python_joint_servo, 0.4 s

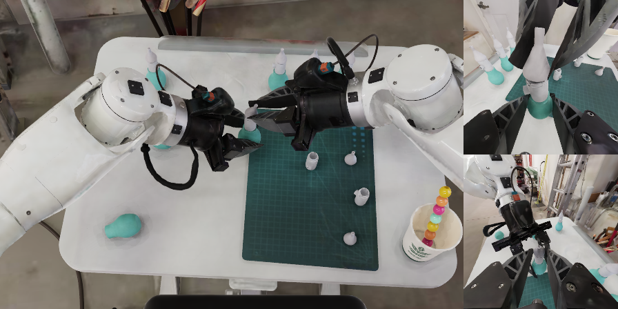R joints -41 -43 32 -92 42 23 43, 476 -4 144, 21 84 -50, 97 -26 -3, 20. L joints 47 -53 -33 -85 -28 26 -42, 477 2 64, 22 -73 -64, -96 -26 -3, 37. Camera 0 0 855, 49 4 -87, 3 -100 -2
right.servo_j([-0.721, -0.743, 0.559, -1.599, 0.734, 0.409, 0.753])
right.gripper.move(0.020)
left.servo_j([0.828, -0.928, -0.575, -1.489, -0.492, 0.458, -0.725])
left.gripper.move(0.037)

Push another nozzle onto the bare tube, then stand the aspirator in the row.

right.servo_j([-0.579, -0.795, 0.489, -1.620, 0.653, 0.658, 0.779])
right.gripper.move(0.000)
left.servo_j([0.827, -0.929, -0.577, -1.490, -0.493, 0.455, -0.726])
left.gripper.move(0.000)
